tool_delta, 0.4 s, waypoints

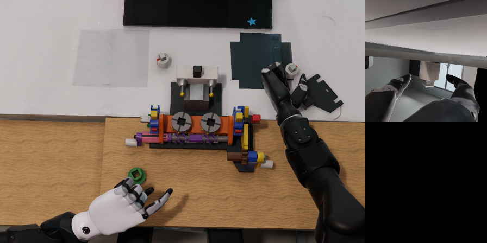R 258 1082 526, 58 30 76, -81 10 58, 51, tips 11 85 165, 12 155 178, -5 100 117, -19 108 113, -38 117 111. L -49 986 218, 69 40 60, 62 -75 -21, 52, tips 9 94 159, 11 167 162, 26 112 111, 34 109 111, 57 108 108. Camera 1117, 0 94 35, 100 0 0

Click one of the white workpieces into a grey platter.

R504505504500500501461t500506498i498487499m500500500 L498498500500499500497t500500500i500501500m500500500
